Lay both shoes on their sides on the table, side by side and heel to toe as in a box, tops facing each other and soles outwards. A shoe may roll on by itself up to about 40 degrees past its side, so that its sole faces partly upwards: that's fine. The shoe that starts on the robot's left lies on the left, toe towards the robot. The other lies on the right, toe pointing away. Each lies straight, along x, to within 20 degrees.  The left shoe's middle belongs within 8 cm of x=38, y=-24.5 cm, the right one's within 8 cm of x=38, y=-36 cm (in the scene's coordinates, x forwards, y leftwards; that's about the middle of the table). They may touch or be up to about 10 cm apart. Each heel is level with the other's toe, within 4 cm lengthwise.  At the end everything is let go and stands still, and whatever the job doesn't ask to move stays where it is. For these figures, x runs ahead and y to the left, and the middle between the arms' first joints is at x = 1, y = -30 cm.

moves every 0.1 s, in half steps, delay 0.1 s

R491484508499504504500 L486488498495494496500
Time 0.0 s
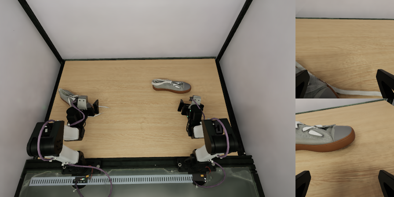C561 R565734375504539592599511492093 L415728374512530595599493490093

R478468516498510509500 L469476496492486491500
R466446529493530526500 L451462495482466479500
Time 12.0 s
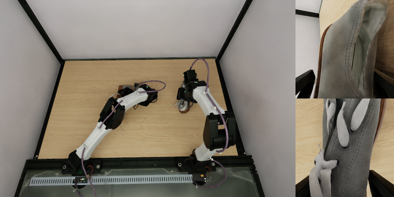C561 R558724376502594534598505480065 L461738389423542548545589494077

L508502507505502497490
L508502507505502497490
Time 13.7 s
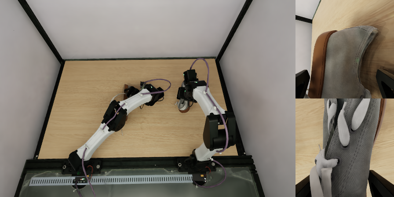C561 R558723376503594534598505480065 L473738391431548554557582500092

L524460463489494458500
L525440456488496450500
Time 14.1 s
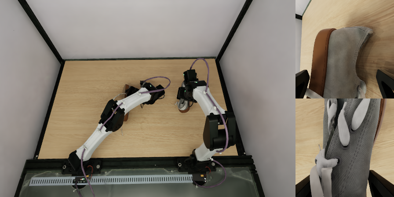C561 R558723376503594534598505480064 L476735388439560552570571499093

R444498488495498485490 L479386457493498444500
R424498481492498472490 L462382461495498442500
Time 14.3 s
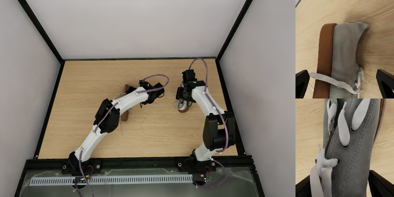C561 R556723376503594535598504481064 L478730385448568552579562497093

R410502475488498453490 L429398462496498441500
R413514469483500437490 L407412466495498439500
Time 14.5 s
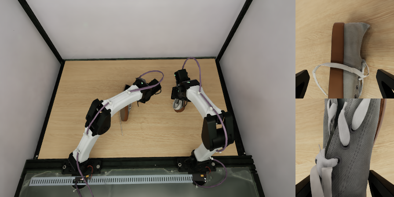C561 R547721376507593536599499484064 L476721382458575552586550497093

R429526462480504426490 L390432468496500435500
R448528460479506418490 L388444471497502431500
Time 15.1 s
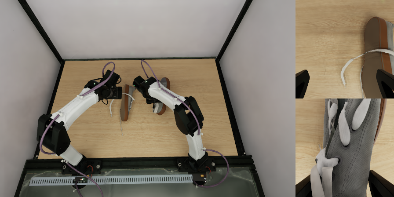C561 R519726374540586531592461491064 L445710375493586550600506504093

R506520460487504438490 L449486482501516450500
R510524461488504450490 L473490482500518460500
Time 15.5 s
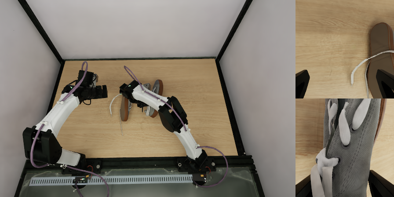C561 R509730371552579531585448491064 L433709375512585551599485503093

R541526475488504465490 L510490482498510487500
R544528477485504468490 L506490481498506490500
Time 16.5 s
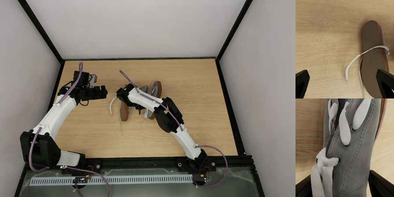C561 R508733370558575532581442490064 L434708373521584550597477498093

R537508482486502482490
R529502483488504489490
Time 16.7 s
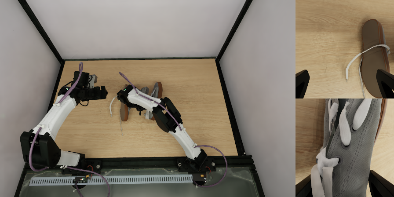C561 R510734369561573531578438491064 L434708373521584550597477498093

R526502483488504492490
R522502484488504492490
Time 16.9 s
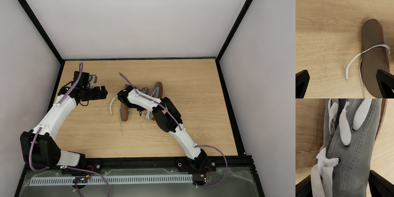C561 R511734369563572531577437491064 L434708373521584550597477498093

R516502485488504495490
R511502488491502498490
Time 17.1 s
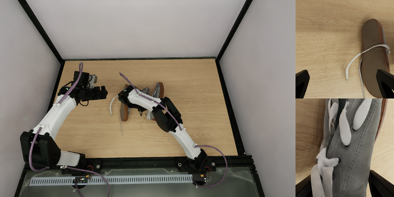C561 R513734368565571529575434492064 L434708373521584550597477498093

R501502493
R497502495
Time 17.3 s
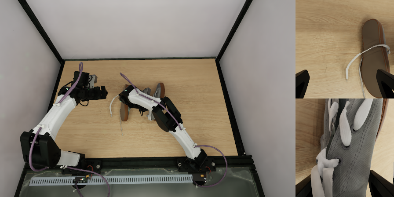C561 R514734368566570528574433493064 L434708373521584550597477498093

R495500496
R495500496
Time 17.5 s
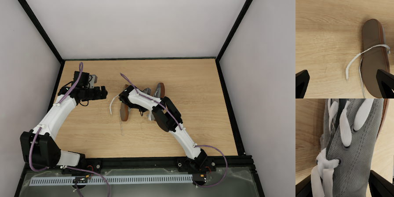C561 R514734368566570527574433493064 L434708373521584550597477498093

R495500496
R495500496
R495500496
R494498498
R496498499
R490498499502500507530
R486498498501500511530
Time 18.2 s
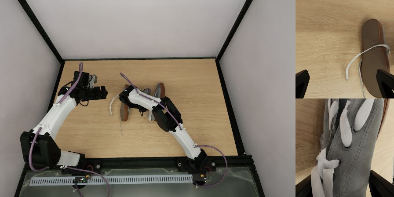C561 R514734368566570527574433493064 L434708373521584550597477498093

R479498500504500517528
R464490508510496522500
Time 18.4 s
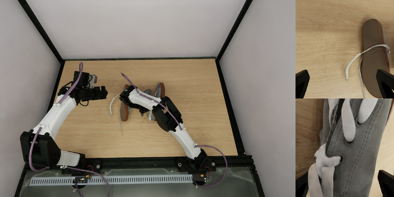C561 R515736366566572522574433494092 L434708373521584550597477498093

R447484515516494530500
R435480520521492540500
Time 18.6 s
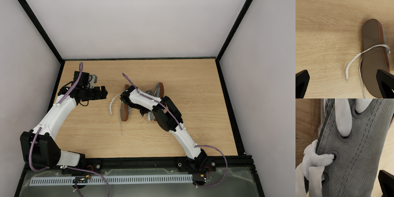C561 R515738365565573519575434495092 L434708373521584550597477498093

R421472524526492549500
R411466526528492556500
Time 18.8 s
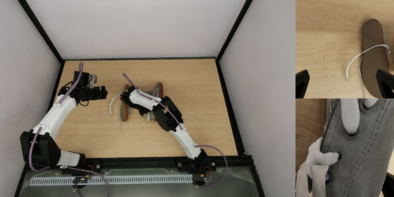C561 R514739364562577519578438495092 L434708373521584550597477498093

R401444525530492563500
R399424521531492565500
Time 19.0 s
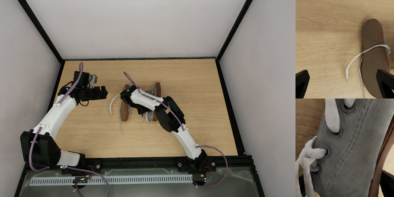C561 R511738364554582520584447493093 L434708373521584550597477498093

R420388512530492563500
R440356508532492560500
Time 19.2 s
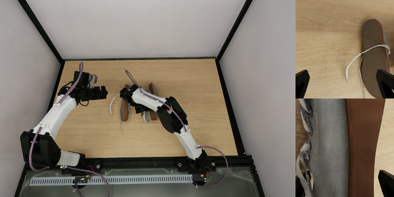C561 R507736364544587521590457491093 L434708373521584550597477498093

R461344505530492550500
R473350503527492542500
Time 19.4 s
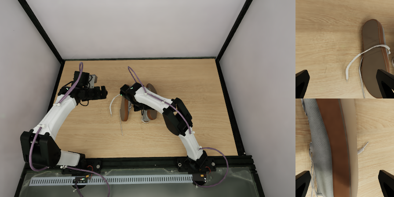C561 R505728363533591524594468490093 L434708373521584550597477498093

R478384504520492528500
R483412507517494517500
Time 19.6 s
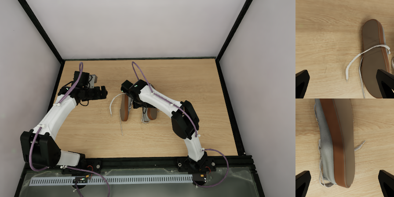C561 R504718362525593528597477490093 L434708373521584550597477498093

R480434514517494515500
R477444517519494514500
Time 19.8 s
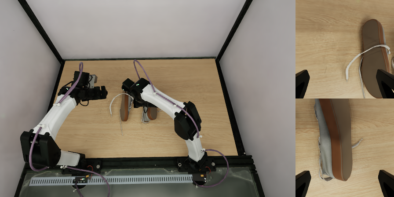C561 R505715361524593527597478491093 L434708373521584550597477498093

R474448520519494514500
R473448522522496514500
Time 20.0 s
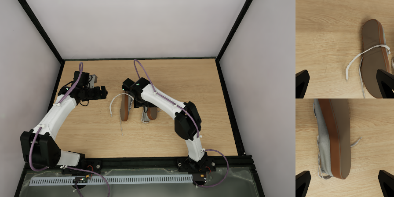C561 R505715360524594526597477491093 L434708373521584550597477498093

R473448522522496514500
R472448523524496515500
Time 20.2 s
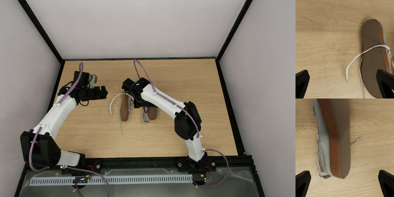C561 R505715360524594525597477492093 L434708373521584550597477498093

R473450524522496514500
R480460520519496511500
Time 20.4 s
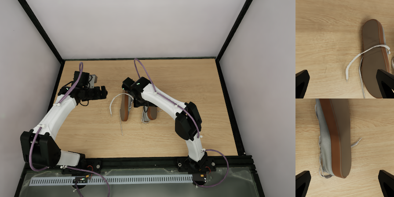C561 R505713361522594528598480491093 L434708373521584550597477498093

R487478518513498506500
R494498510507498501500
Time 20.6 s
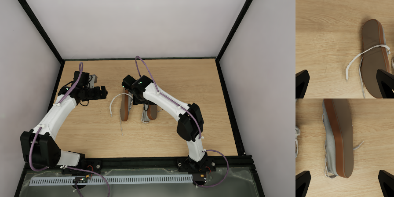C561 R503708362518593532598485491093 L434708373521584550597477498093

R496508505
R497510500
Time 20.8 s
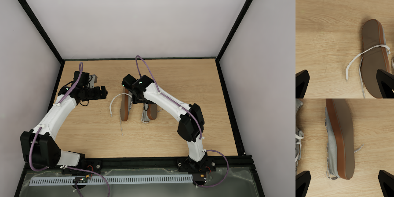C561 R503707363517592535599486491093 L434708373521584550597477498093

R500512497
R501512496
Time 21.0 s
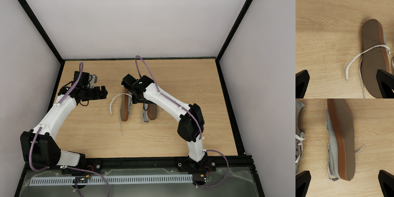C561 R502707363516592536599486491093 L434708373521584550597477498093

R503512497
R503512497
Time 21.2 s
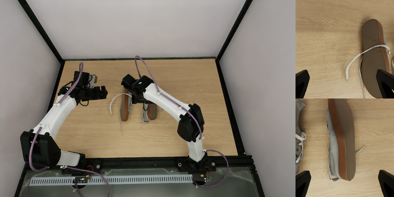C561 R502707363516592536599486491093 L434708373521584550597477498093

R504512495
R503512497
R503510497
R501508498
